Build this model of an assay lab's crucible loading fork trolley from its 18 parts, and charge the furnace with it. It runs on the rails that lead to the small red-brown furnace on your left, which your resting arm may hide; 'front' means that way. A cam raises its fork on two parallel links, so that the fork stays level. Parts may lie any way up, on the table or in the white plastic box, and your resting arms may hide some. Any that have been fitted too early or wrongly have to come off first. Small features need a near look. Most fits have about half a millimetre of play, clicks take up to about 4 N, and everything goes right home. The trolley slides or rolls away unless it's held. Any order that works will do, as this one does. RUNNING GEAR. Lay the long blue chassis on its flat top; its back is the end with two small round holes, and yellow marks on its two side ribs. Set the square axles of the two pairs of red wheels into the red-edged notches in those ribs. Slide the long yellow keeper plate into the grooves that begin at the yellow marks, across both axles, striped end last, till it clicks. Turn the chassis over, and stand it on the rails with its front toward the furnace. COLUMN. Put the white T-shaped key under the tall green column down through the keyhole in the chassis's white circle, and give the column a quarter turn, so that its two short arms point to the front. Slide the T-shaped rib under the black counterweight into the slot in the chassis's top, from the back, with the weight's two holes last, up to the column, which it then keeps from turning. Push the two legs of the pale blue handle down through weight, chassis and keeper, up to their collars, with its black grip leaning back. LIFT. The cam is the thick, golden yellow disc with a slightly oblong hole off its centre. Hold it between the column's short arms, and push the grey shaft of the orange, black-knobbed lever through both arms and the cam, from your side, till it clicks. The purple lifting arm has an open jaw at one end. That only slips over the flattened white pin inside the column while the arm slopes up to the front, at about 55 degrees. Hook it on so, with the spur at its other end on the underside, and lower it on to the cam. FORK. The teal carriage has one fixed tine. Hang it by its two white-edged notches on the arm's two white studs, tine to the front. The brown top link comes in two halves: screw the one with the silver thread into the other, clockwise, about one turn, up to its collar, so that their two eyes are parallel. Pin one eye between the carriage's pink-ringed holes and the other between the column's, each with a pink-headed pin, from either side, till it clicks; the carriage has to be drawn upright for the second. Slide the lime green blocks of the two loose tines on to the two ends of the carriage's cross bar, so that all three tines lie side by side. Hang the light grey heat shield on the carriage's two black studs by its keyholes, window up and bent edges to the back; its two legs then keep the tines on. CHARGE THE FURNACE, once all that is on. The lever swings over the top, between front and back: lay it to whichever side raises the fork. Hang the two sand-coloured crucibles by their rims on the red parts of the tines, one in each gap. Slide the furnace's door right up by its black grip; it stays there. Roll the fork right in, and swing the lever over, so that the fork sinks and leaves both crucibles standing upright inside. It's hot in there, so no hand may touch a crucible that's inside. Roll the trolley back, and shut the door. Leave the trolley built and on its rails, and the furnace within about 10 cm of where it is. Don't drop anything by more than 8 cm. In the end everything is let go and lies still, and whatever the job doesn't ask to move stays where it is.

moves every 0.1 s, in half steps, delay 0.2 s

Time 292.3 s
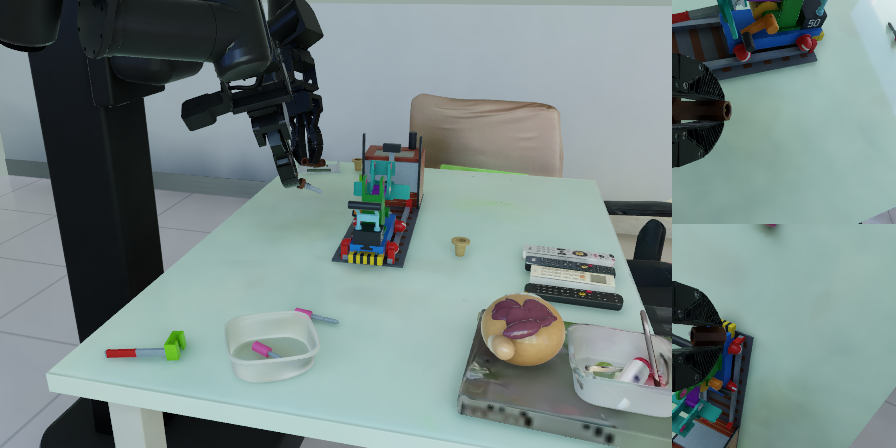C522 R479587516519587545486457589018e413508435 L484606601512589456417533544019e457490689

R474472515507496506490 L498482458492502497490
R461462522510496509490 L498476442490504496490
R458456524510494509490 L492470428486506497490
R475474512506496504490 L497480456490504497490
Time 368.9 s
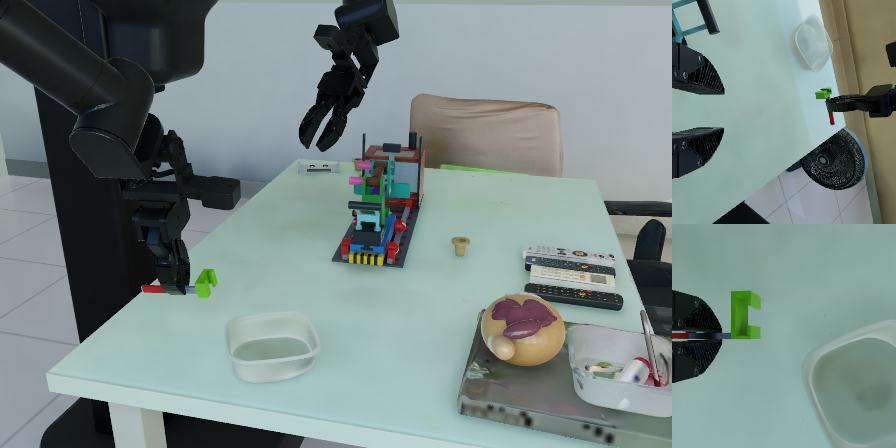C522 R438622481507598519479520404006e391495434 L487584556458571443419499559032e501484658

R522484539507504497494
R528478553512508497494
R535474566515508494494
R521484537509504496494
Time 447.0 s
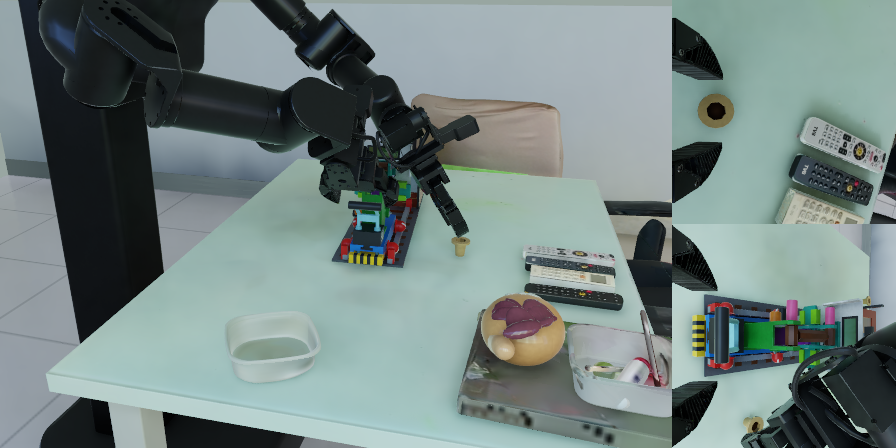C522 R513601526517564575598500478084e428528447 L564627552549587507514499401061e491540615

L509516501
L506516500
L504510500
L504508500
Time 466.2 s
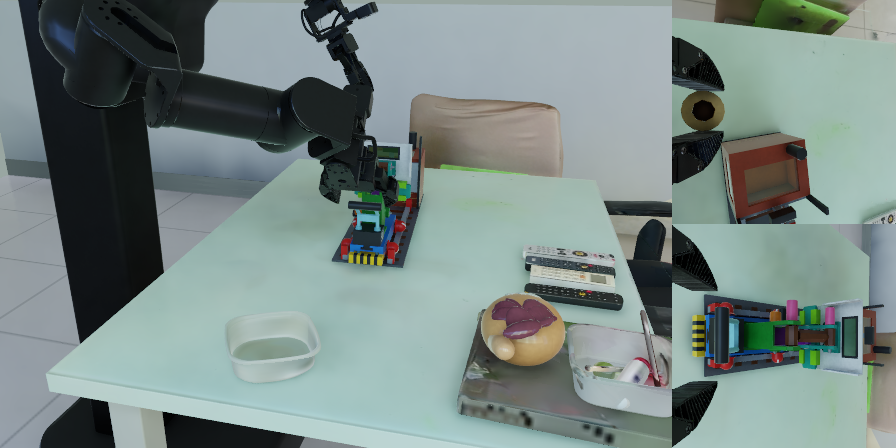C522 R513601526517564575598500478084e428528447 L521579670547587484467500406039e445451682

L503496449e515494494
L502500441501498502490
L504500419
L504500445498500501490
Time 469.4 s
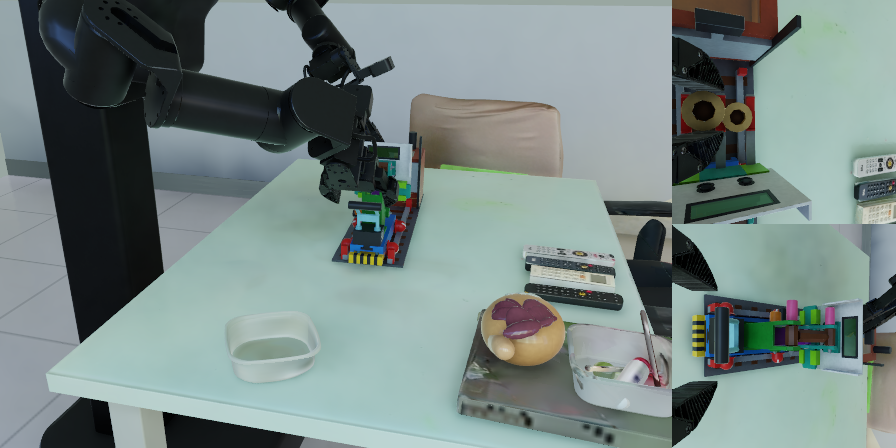C522 R513601526517564575598500478084e428528447 L527605602549586487476500403039e467512681

L497518497
L494518496
L492512497
L495506498
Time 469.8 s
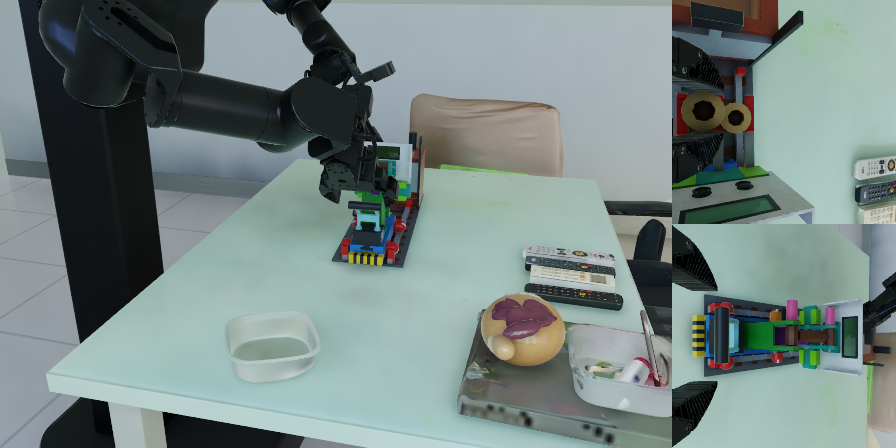C522 R513601526517564575598500478084e428528447 L528608602550586487476500403039e466514680

L495504498
L495504498
L497504497
L497504497
L497502499
hold
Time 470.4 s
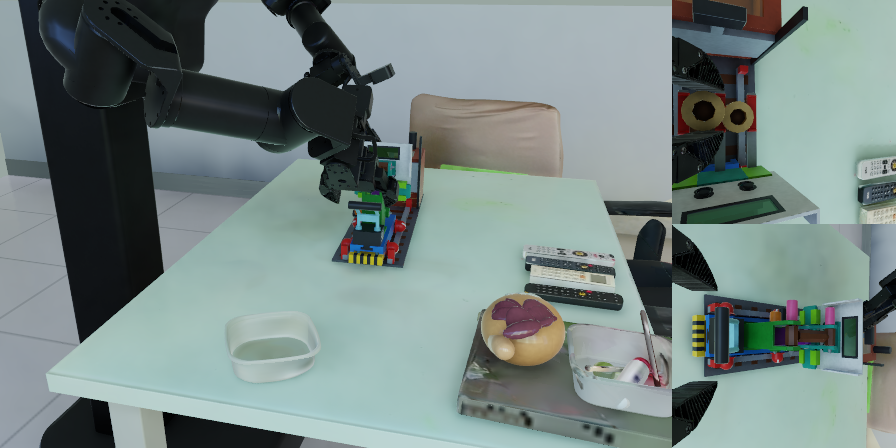C522 R513601526517564575598500478084e428528447 L527608602549586487476500403039e466515680

hold
L497500499
L497502499501498502490
L497506499
L502512499
L501512502
L501514502
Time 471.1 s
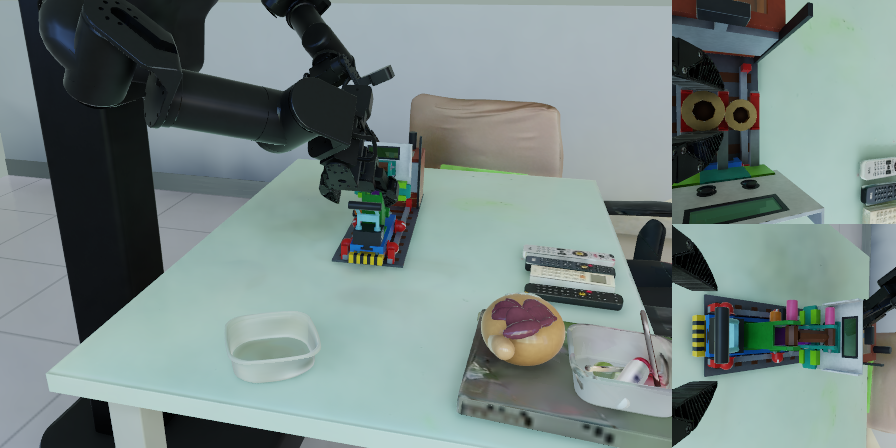C522 R513601526517564575598500478084e428528447 L527610601549586488476500403039e466516679

L501514502
L501514502
L498514501
L498514501
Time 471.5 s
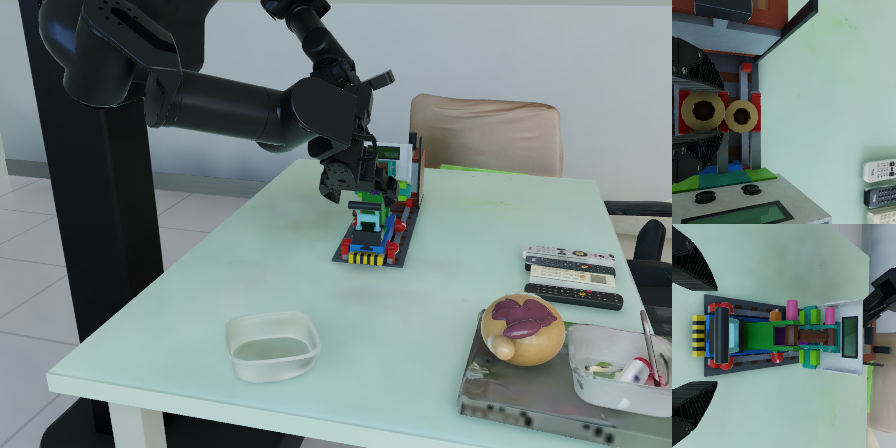C522 R513601526517564575598500478084e428528447 L527612602549586488476500403039e466518679

L498514501
L501514502
L500516500
L500514500
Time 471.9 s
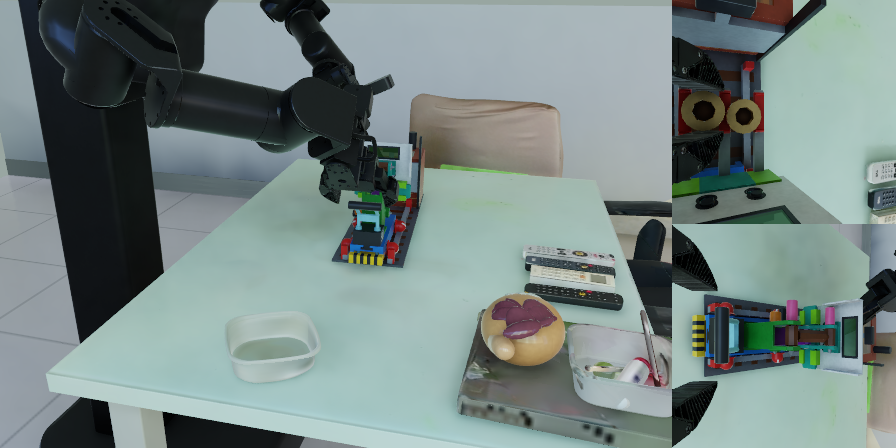C522 R513601526517564575598500478084e428528447 L527615602549586488476500403039e466519678

L500510500
L501508502
L501508502
L500508500
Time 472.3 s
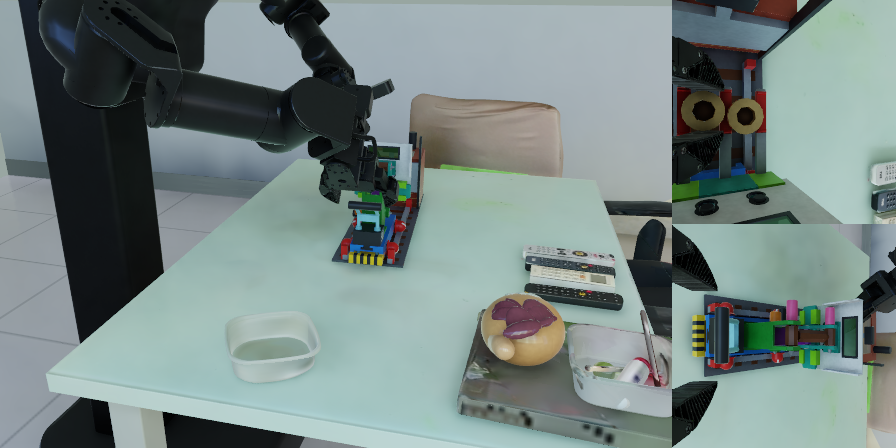C522 R513601526517564575598500478084e428528447 L527617601549586488476500403039e465521677

L500506500
hold
hold
hold
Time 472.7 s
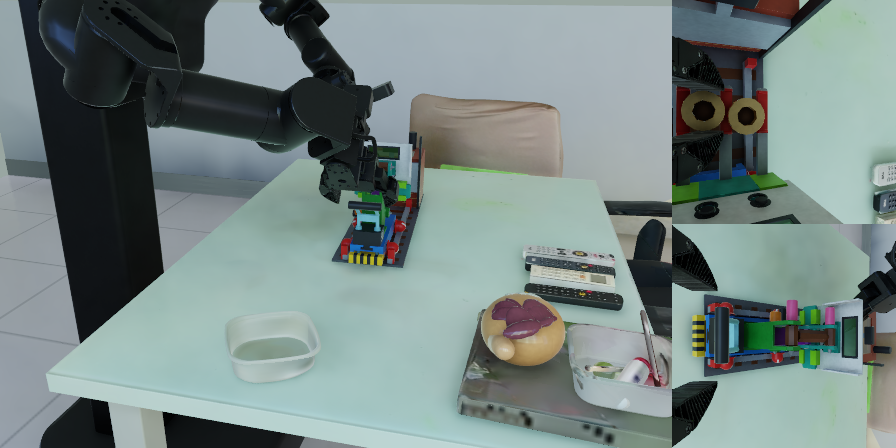C522 R513601526517564575598500478084e428528447 L527618601549586488476500403039e465521677

L501500502500500500514
L499500503500500500512
L499500503500500500510
hold
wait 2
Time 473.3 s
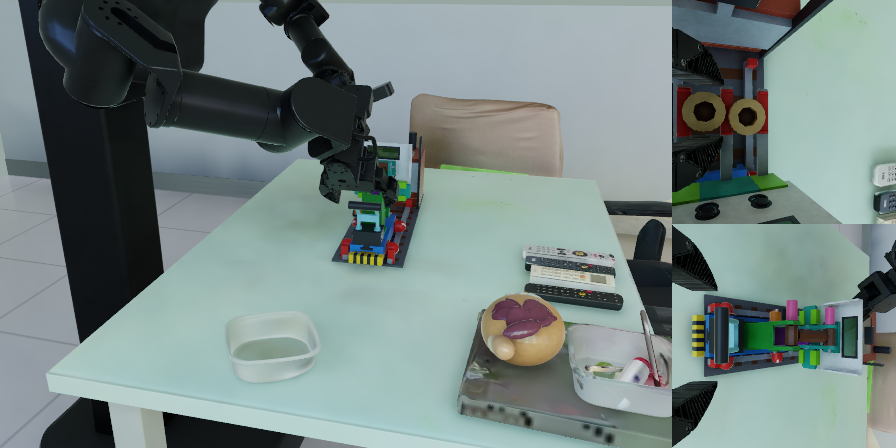C522 R513601526517564575598500478084e428528447 L527618602549587488476500403049e465520678

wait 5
L488478503
L476458505
L483432511
L492416516
L508410529499498498489
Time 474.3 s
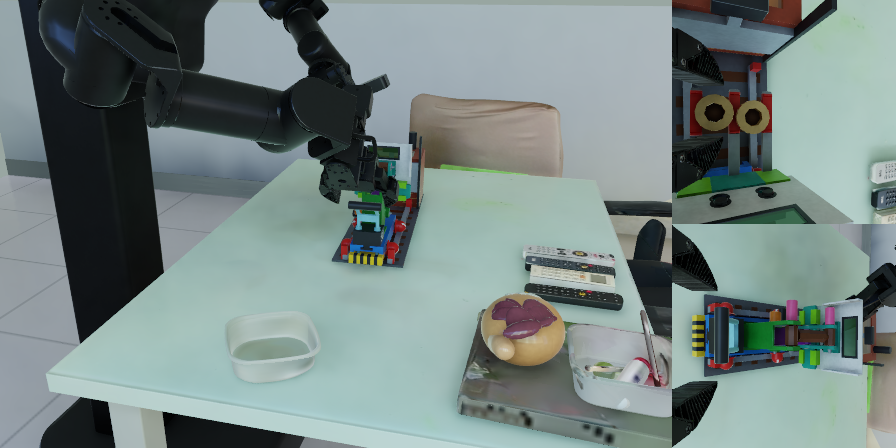C522 R513601526517564575598500478084e428528447 L523612603548587488476499403049e465515680

L513414538499498498489
L519444546501500497491
L521474547
L515492543502498499500
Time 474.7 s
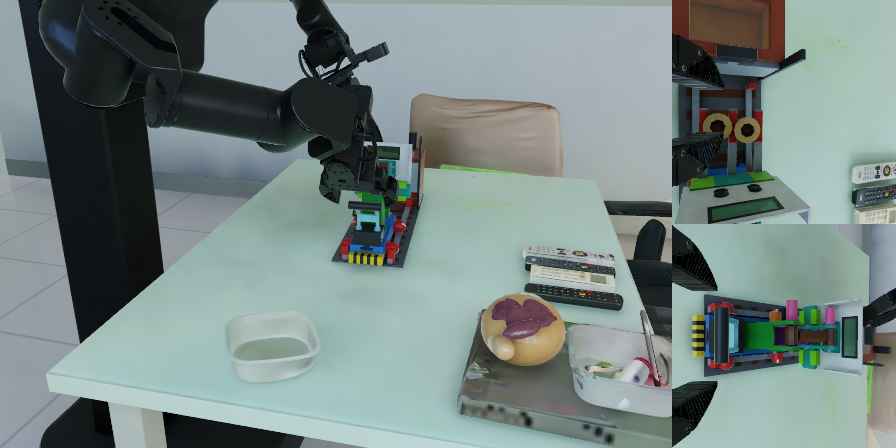C522 R513601526517564575598500478084e428528447 L524596609548587488477499403040e466498685

L511498539
L506502532
L508502529
L507502523
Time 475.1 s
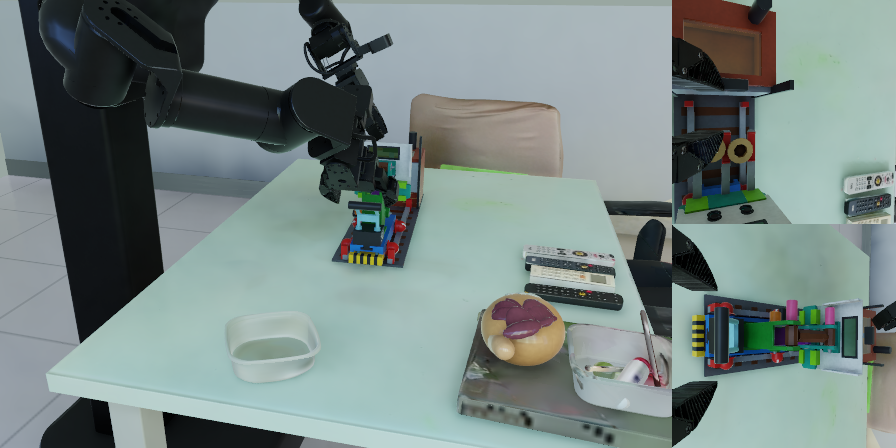C522 R513601526517564575598500478084e428528447 L527594617549586488477499403038e466487686

L504502516
L503502514501498502500
L504502516
L507500519e507480497
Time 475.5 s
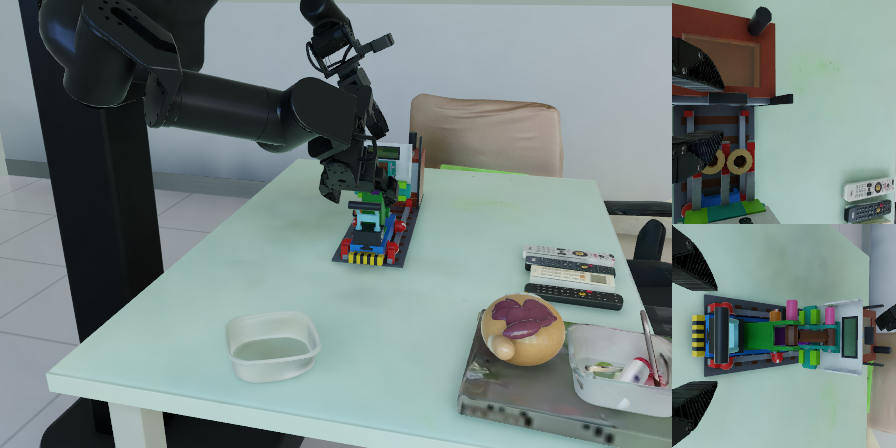C522 R513601526517564575598500478084e428528447 L528594620549586488478499402038e465484686

L507500519e507480495
L505500513
L502500506
L503498503
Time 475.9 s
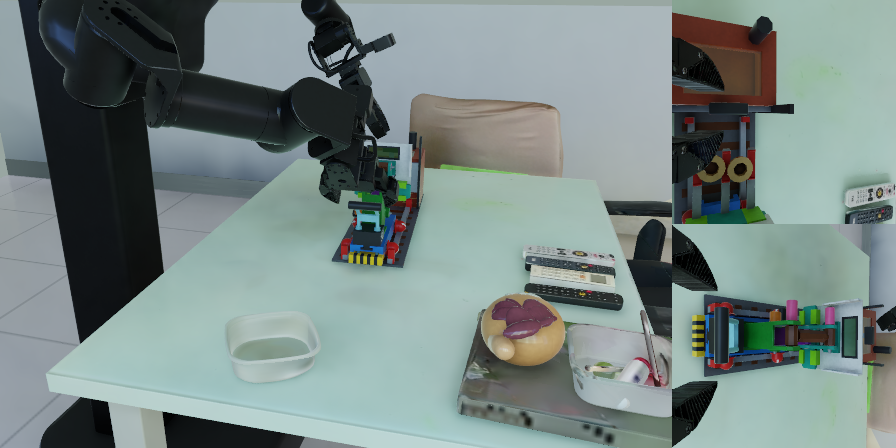C522 R513601526517564575598500478084e428528448 L528594623548587489478500402038e466482686

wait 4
R503512512 L512516497
R505522522 L517528495
R503522523500502500500 L515528494
R503518518 L513520495
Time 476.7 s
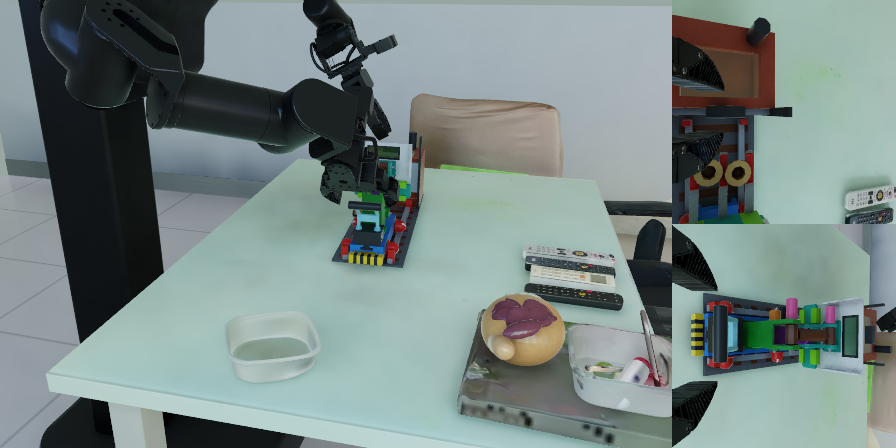C522 R513603528517564575598500478084e429529449 L530597623548587489478500402038e466485686

R502516514 L511518496
R501514513 L510516498
R502514510 L508512499
R500510506 L506508498
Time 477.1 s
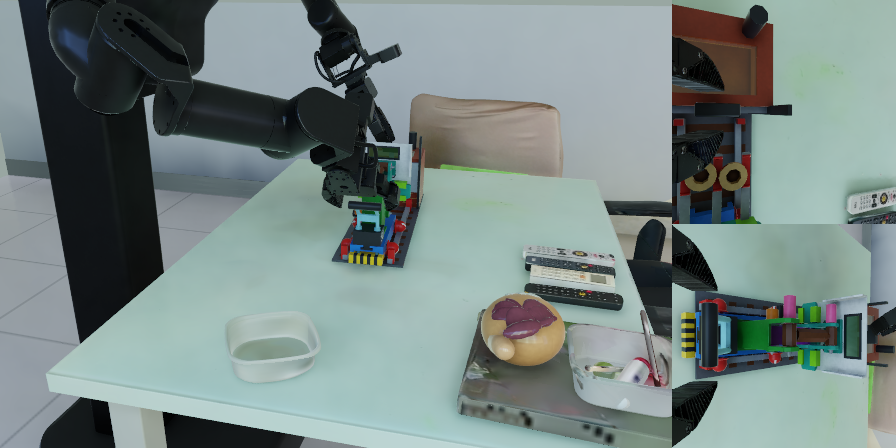C522 R514606532518564575597500477084e430531451 L532601622548587489478500402038e466491686

R500510506 L507508497
R501512508 L507510497
R503512512 L509510496
R500506506500500500460 L506506498500500500462
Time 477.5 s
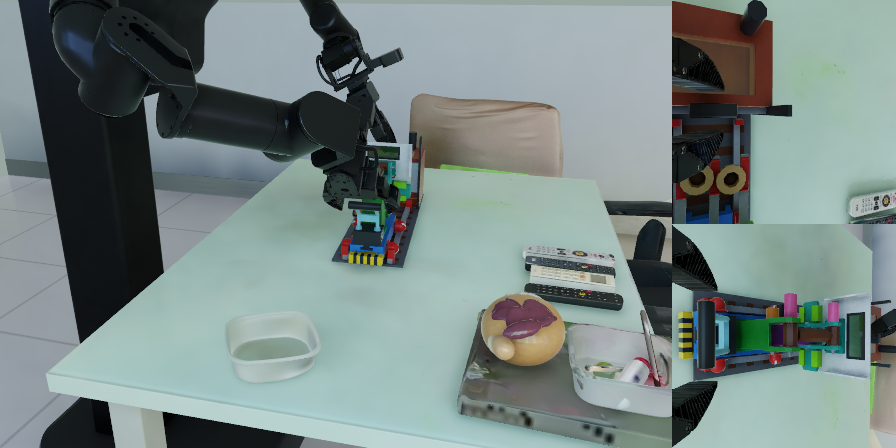C522 R514608533518564575597500477084e431532452 L533603622548587489478500402038e466494686

R500502500500500500460 L504502500499500498462
R499502498500500500460 L502500499499500498473
R499502498500500500460 L499500498500500500487
R499502498500500500460 L499500498500500500487
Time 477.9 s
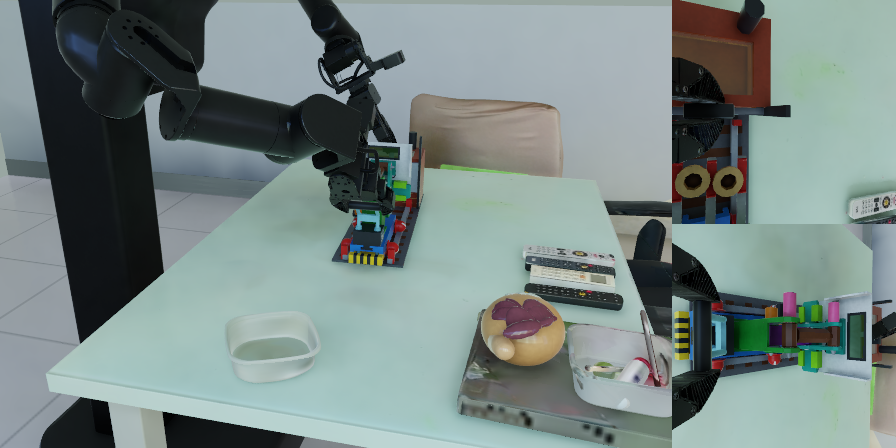C522 R514608534518564575597500477064e432532453 L534603622549587489478500402014e466496685

R499502498500500500460 L499500498500500500487
hold
hold
hold
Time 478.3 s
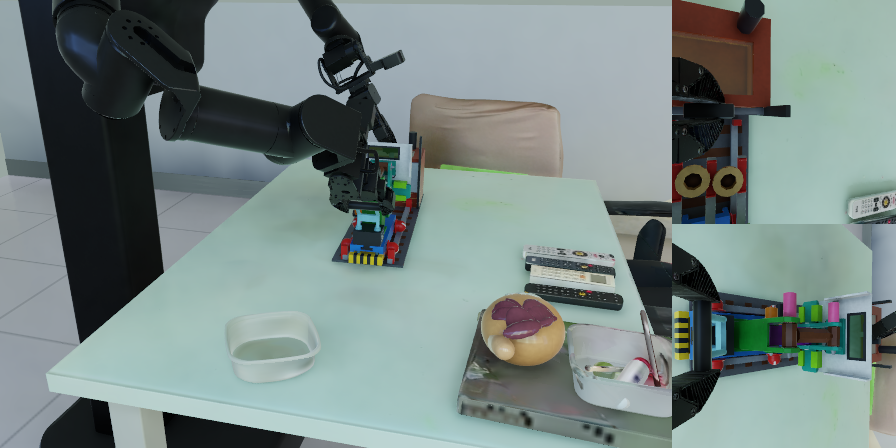C522 R514608534518564575597500477064e432533453 L534603622549587489479500402014e466495685

hold
L499496498
L500492500
L500486500
L499484498
L499488498
L499486498
L499484498
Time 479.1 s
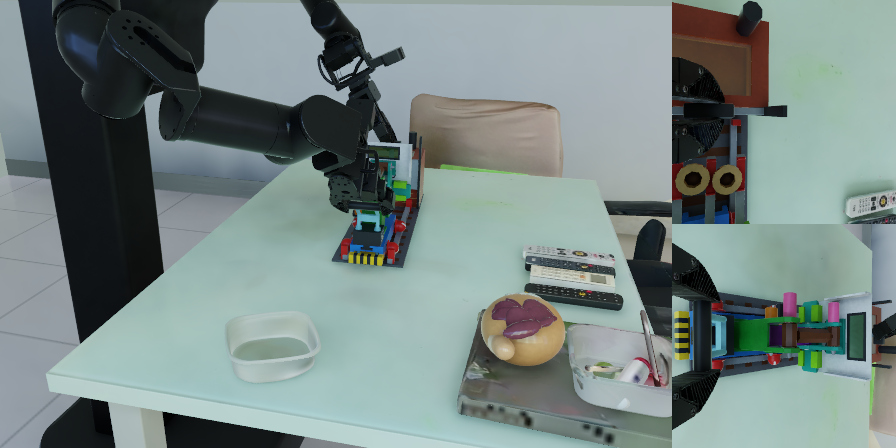C522 R514608534518564575597500477064e431533453 L534601622549587489479500402014e466494686

L499486498
L499486498
L500484500
L500486500
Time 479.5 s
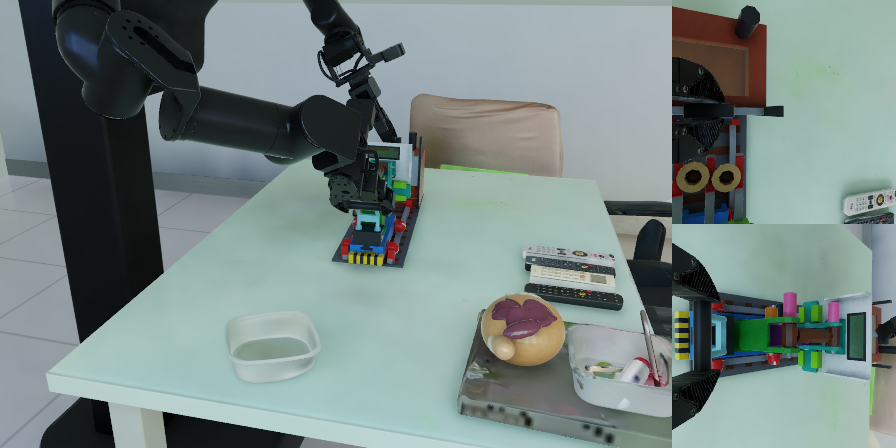C522 R514608534518564575597500477064e431533453 L534598622549587489479500402014e466491686

L499488498
L499486498
L500486500
L500486500
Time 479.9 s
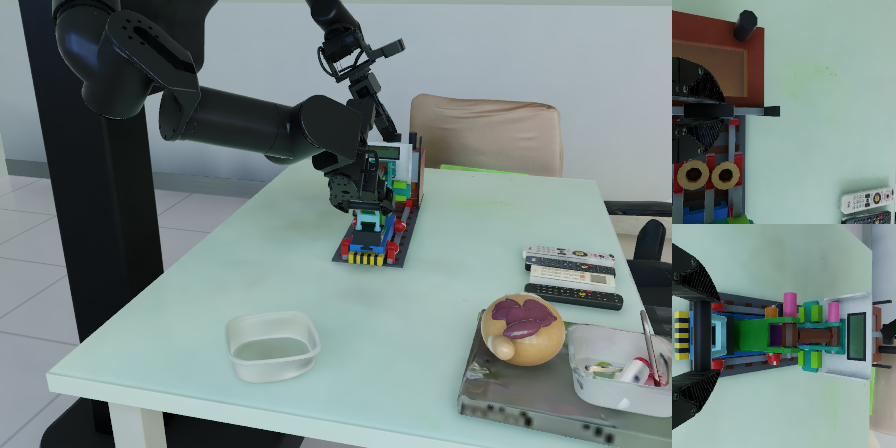C522 R514608534518564575597500477064e431533453 L534596622549587489479500402014e466489686

L499484498
L499488498
L499488498
L501484497
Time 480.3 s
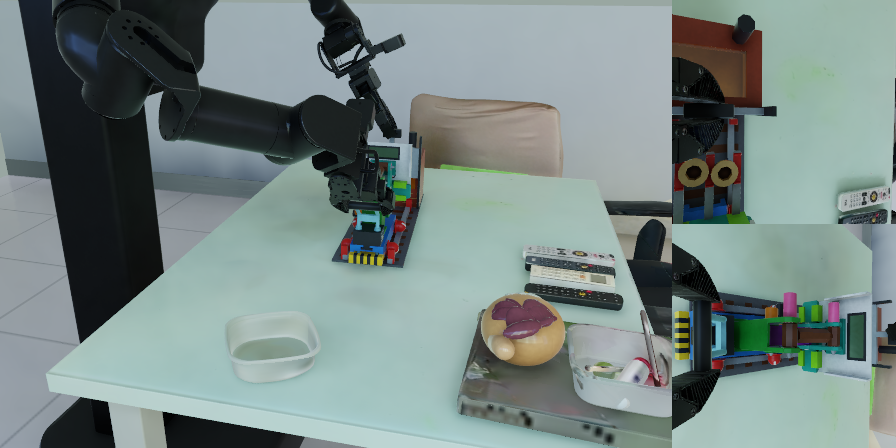C522 R514608534518564575597500477064e431533453 L534594622549587489479500402014e466486686

L502486499
L500486500
L499482498
L501486497
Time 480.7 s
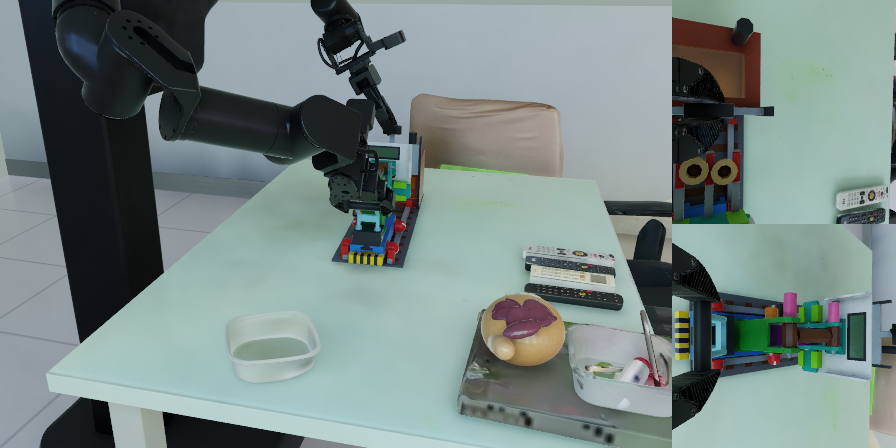C522 R514608534518564575597500477064e431533453 L534591622549587489479500402014e466484686

L502486499
L501484497
L501486497
L501486497
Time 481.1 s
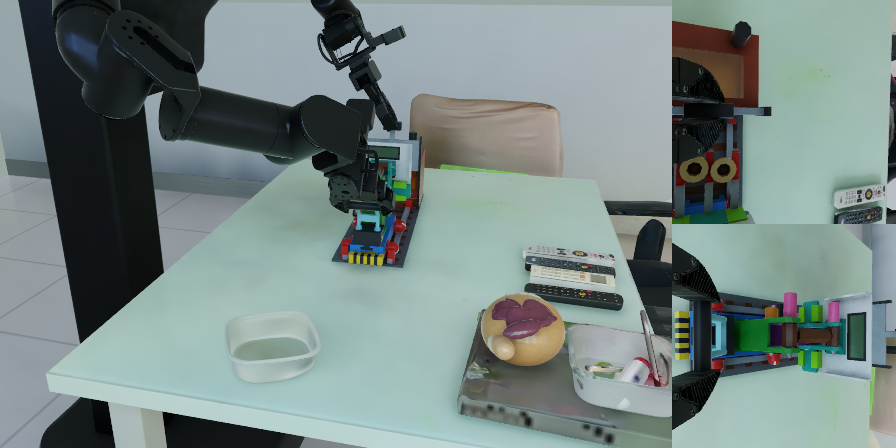C522 R514608534518564575597500477064e431533453 L534589622549587489479500402014e466481686

L501482497
L502484499
L502490499
L501492497
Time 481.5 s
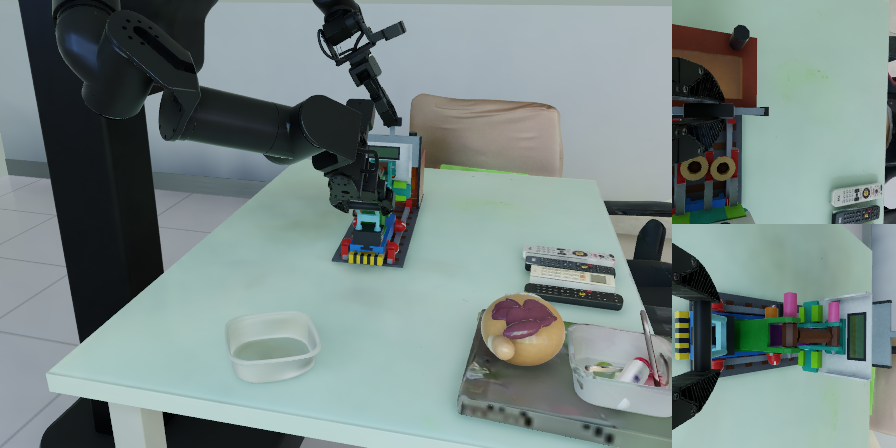C522 R514608534518564575597500477064e431533453 L534587622549587489479500402014e466479686

L501492497
L502492499
L501492497e503484497
L501492497
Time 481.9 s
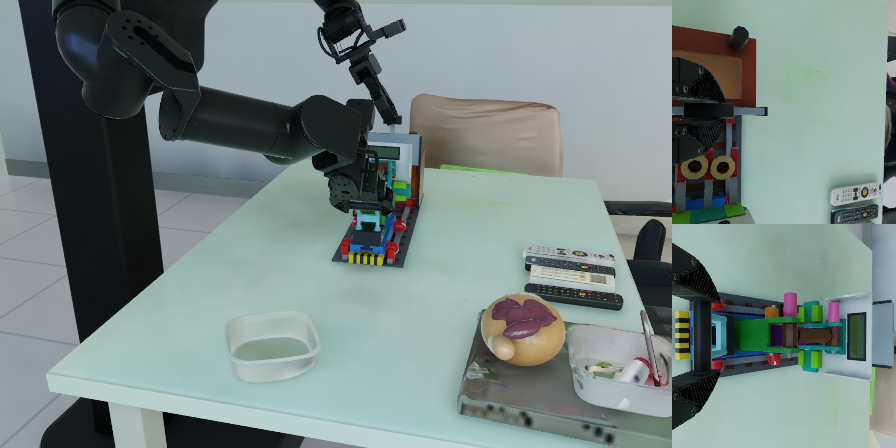C522 R514608534518564575597500477064e431533453 L534586622549587489479500402014e466478685

L499494498
L500500500
hold
hold
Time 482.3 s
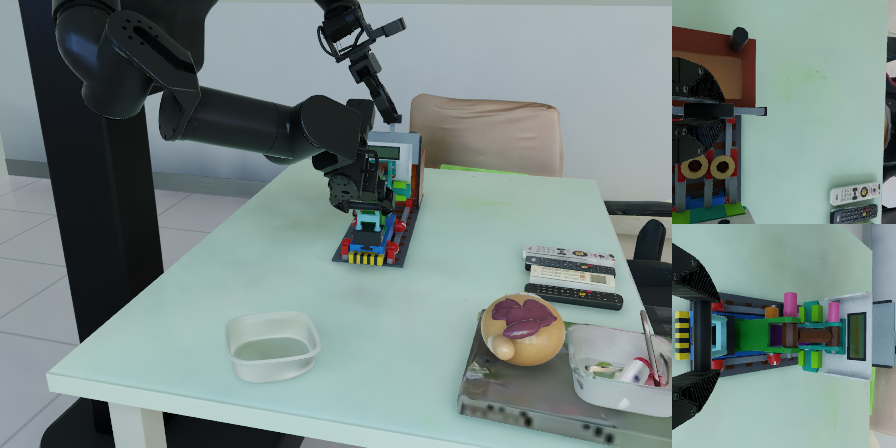C522 R514608534518564575597500477064e431533453 L534585622549587489479500402014e467477685

hold
L500500500500500500520
L500498500500500500520
L500498500500500500517
L500500500500500500507
hold
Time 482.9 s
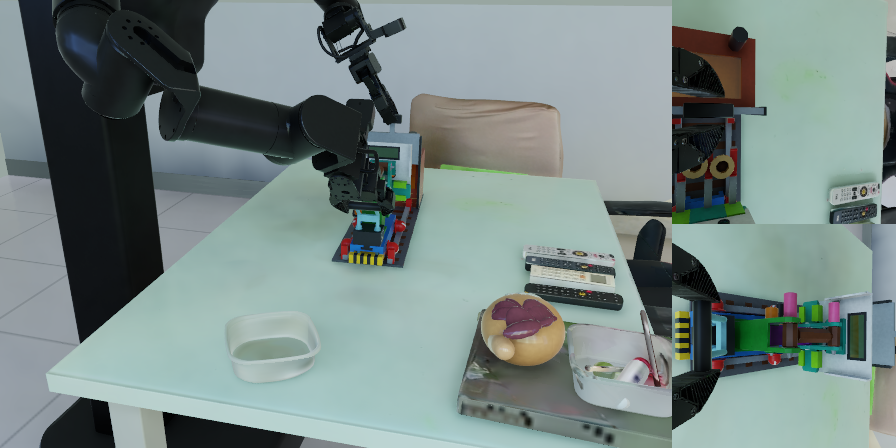C522 R514608534518564575597500477064e431533453 L534585622549587489479500402029e467476685

hold
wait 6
L486474503
L471448508
L459452499513502490500
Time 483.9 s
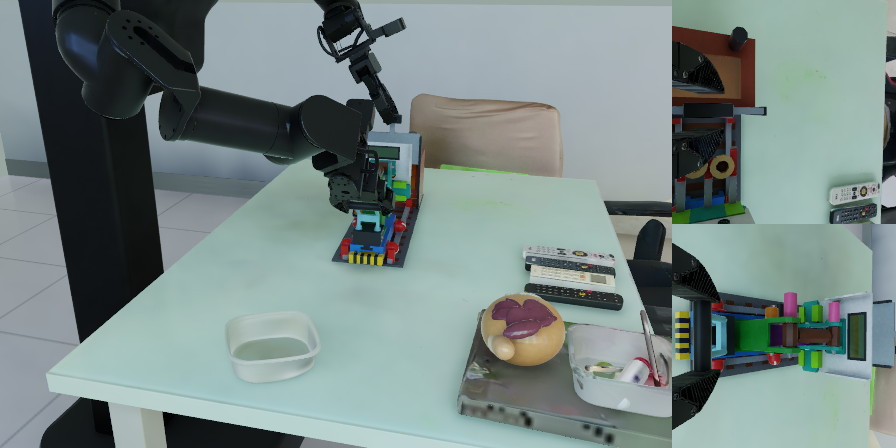C522 R514608534518564575597500477064e431533453 L533584622548587489479499402033e466474685

L451472490525504481500
L442492474525508481495
L445502470526508483495
L449506469527506482500
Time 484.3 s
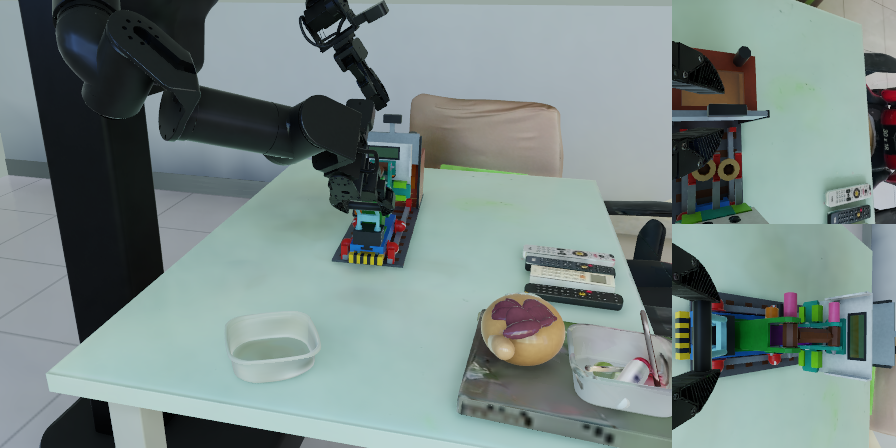C522 R514608534518564575597500477064e431533453 L526576622559581500477517404032e466473684

L452504467526506479500
L452516467524508479500
L451530470525508481500
L458554476522504485500e362706463
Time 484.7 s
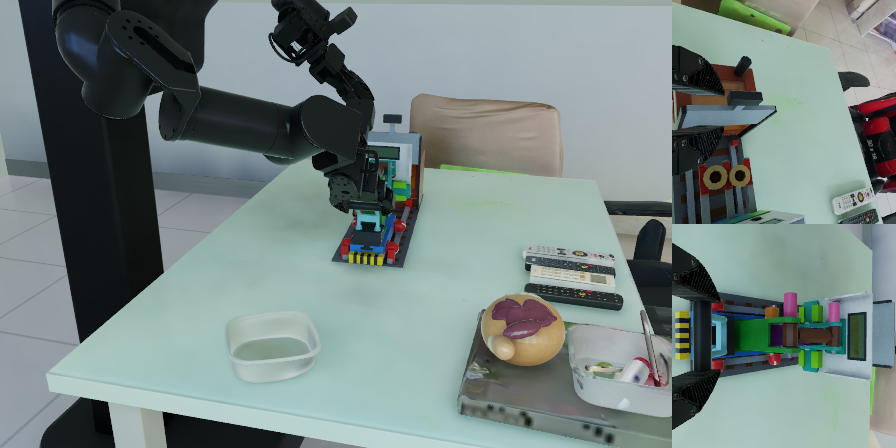C522 R514608534518564575597500477064e431533453 L517576617572568513478541411029e461499684

L466570486517500489500e356674453
L470574506516494491500e386608453
L473576498514500497500
L480578493510502498500
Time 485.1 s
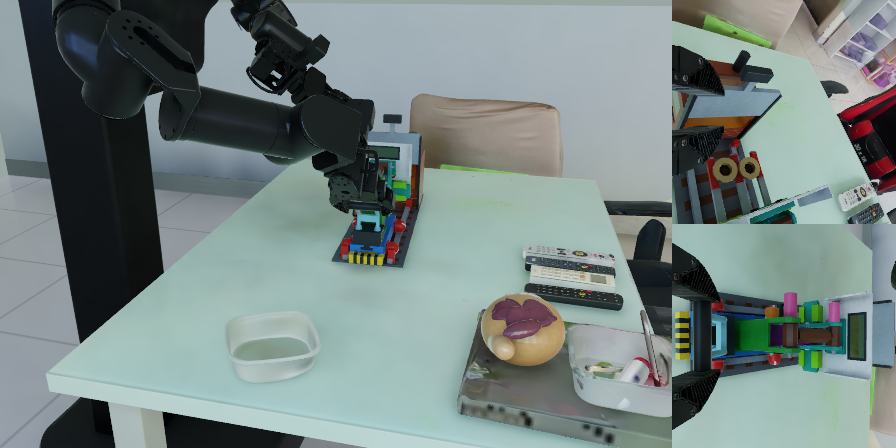C522 R514608534518564575597500477064e431533453 L512585612580558519481553418029e445527679

L484578493507502497500e444542462
L488548496e443530471
L484550502504498500500
L496554500505500496500
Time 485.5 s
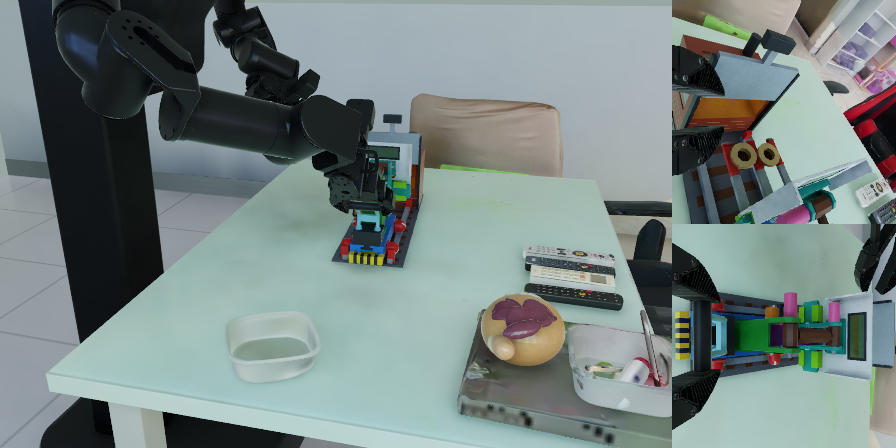C522 R514608534518564575597500477064e431533453 L509599611582554521482559421029e435537672

L487564494504502500500e464526469
L492550497504502499500e459522469
L490542502504498500500
L494532502
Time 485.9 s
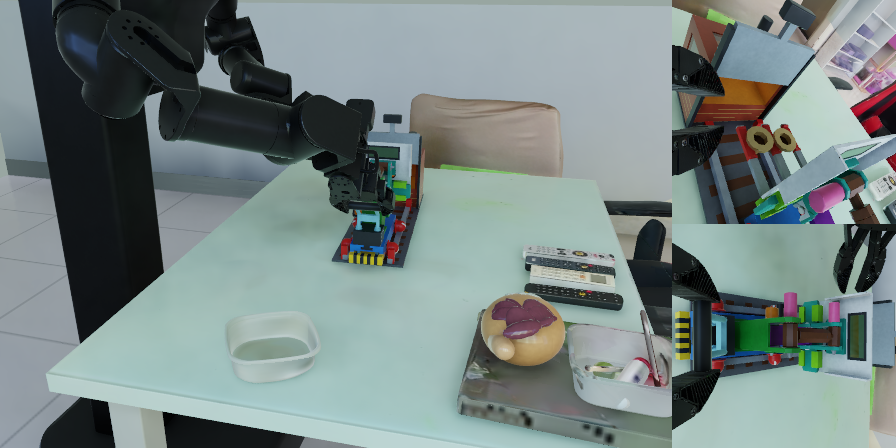C522 R514608534518564575597500477064e431533453 L508609610583551522483561423029e428541667

L497526497502500499500
L497518497
L497514497e481506486
L499514496502502499500e479506485
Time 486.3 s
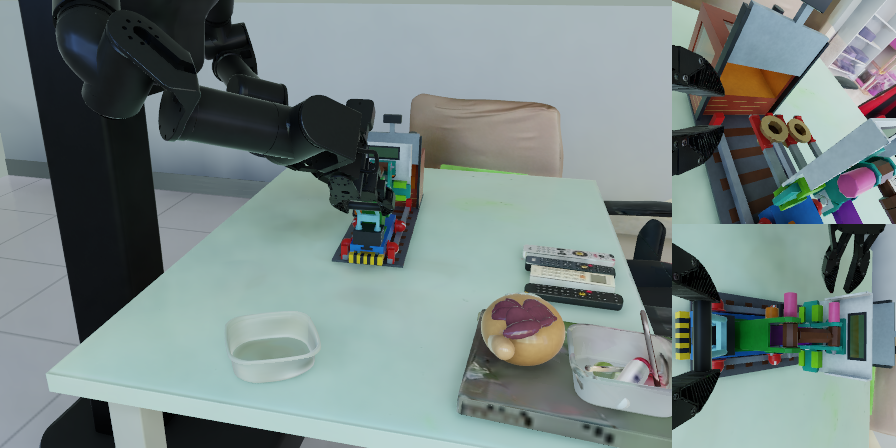C522 R514608534518564575597500477064e431533453 L506616611583551524484563424029e425544663

L494518502
L496518501
L497516497
L499510496
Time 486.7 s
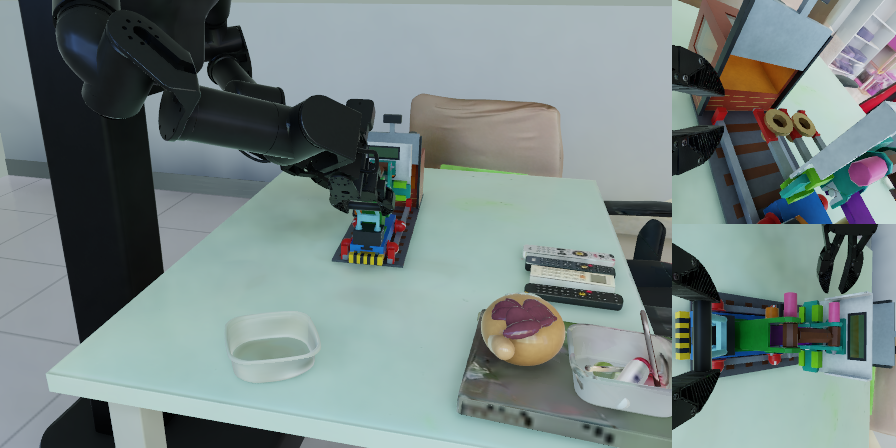C522 R514608534518564575597500477064e431533453 L506618611583550524484564425029e423545661

L499504498
hold
Le491502495
Le491502495
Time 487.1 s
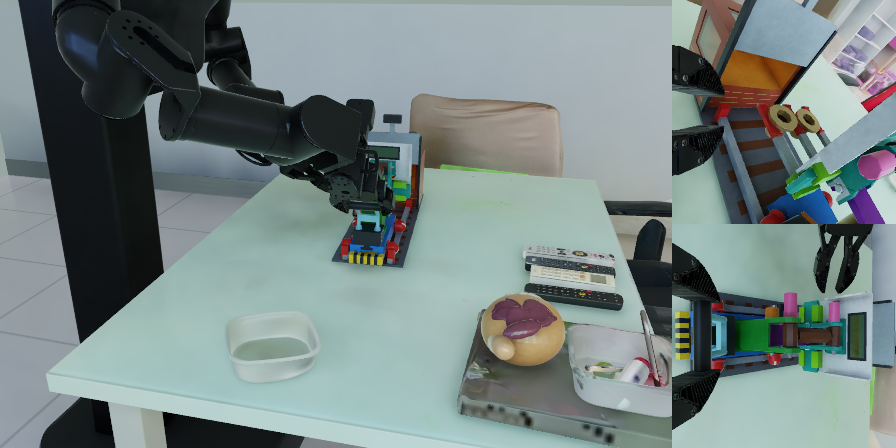C522 R514608534518564575597500477064e431533453 L506620611583550524484564425029e422545661

hold
hold
hold
R501500502
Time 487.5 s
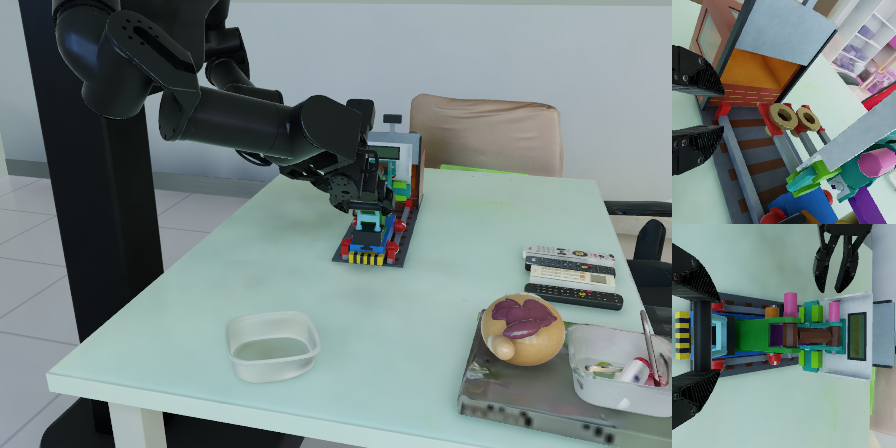C522 R514608534518564575597500477064e431533453 L506620610583550524483564425029e421545660

R501498504
R500498506
R501498508
R503498514
R503498518
R503498518
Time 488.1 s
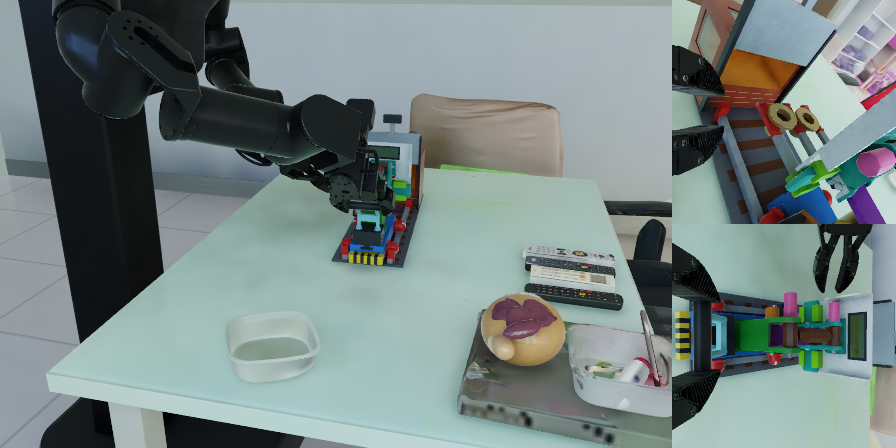C522 R514608535518564575597500477064e432533453 L506620610583550524483564425029e421545660

R502498516
R503498518
R503498518
R503498518
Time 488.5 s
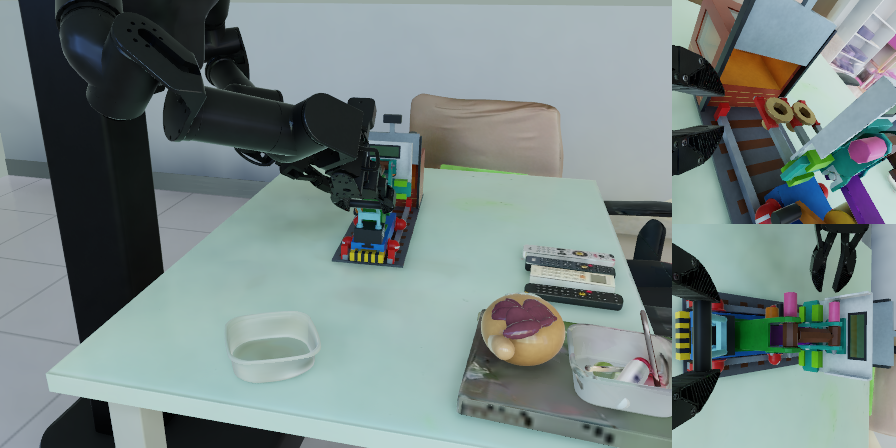C522 R515608537518564575597500477064e433533454 L506620610583550524483564425029e421545660

R503498518
R502498516
R503498518
R503498518
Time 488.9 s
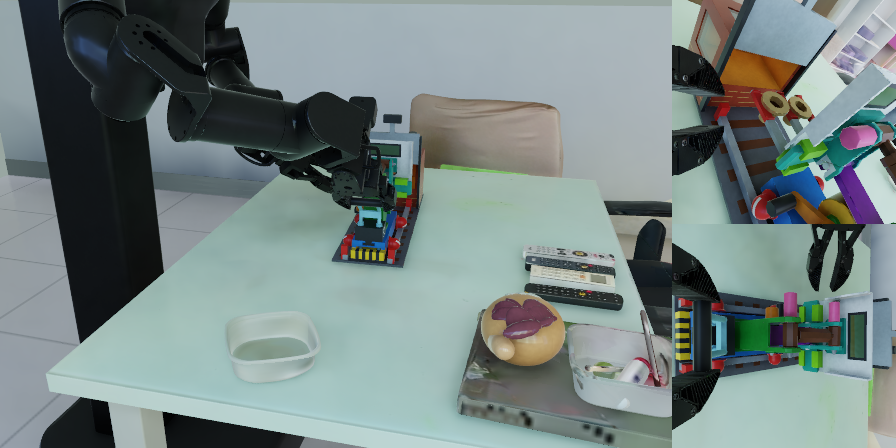C522 R516608540518564575597500477064e434534455 L506620610583550524483564425029e421545660

R503498518
R504498516
R503498518
R502498516
